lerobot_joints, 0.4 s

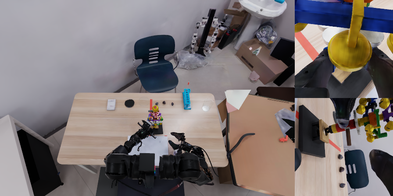R joints -3 29 -16 54 -48 -25 65, 252 -122 115, 56 82 -9, 31 -10 95, 80. L joints -18 -19 51 62 -26 -5 -10, 354 -14 102, 71 -63 -32, -66 -75 0, 22. Camera -139 9 1249, 53 2 -85, 1 -100 -2
{"right_j1.pos": -3.5, "right_j2.pos": 29.4, "right_j3.pos": -15.7, "right_j4.pos": 54.2, "right_j5.pos": -48.0, "right_j6.pos": -25.2, "right_j7.pos": 64.6, "right_grip.pos": 88, "left_j1.pos": -18.1, "left_j2.pos": -18.7, "left_j3.pos": 50.9, "left_j4.pos": 61.9, "left_j5.pos": -25.8, "left_j6.pos": -4.8, "left_j7.pos": -10.1, "left_grip.pos": 24}

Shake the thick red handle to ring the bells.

{"right_j1.pos": -3.5, "right_j2.pos": 29.4, "right_j3.pos": -15.7, "right_j4.pos": 54.2, "right_j5.pos": -48.0, "right_j6.pos": -25.2, "right_j7.pos": 64.6, "right_grip.pos": 88, "left_j1.pos": -18.5, "left_j2.pos": -18.7, "left_j3.pos": 50.7, "left_j4.pos": 61.7, "left_j5.pos": -26.2, "left_j6.pos": -5.2, "left_j7.pos": -10.4, "left_grip.pos": 0}
